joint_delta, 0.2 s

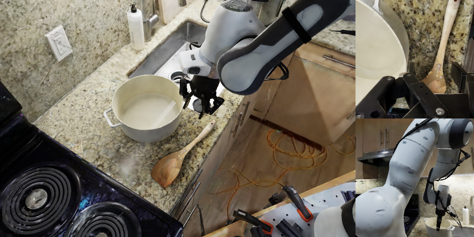R joints -39 29 51 -140 -26 160 -89, 470 189 305, 4 22 -97, -84 -52 -15, 50. Camera 22 424 939, 55 -22 -80, -38 -93 0

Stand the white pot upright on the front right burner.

R596474446533468465561501
